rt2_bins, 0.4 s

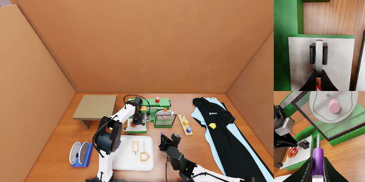R 254 -87 134, 92 24 -31, 2 -82 -57, 15. L 387 69 83, 9 -23 -97, -100 -4 -8, 7. Camera -41 52 863, 70 5 -71, 3 -100 -3

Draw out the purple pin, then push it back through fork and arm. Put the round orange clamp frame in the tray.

0 128 128 131 130 128 128 255 117 134 133 132 112 127 255
